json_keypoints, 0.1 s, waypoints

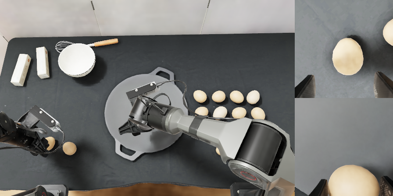R 231 9 92, 15 0 -99, 36 -93 5, 47. L 184 347 80, 8 -4 -100, -60 -80 -2, 56. Camera -2 -8 866, 38 2 -92, -1 -100 -2
{"right": {"points": [213.0, 8.6, 210.1, 219.5, 40.3, 89.8, 243.5, -22.3, 93.3]}, "left": {"points": [173.9, 352.6, 199.7, 160.9, 316.9, 79.7, 206.9, 377.7, 80.9]}}

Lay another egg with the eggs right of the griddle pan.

{"right": {"points": [216.4, -126.3, 209.6, 239.7, -98.4, 91.2, 234.6, -159.5, 91.6]}, "left": {"points": [176.6, 348.7, 197.1, 160.6, 312.1, 77.6, 208.8, 371.9, 77.6]}}
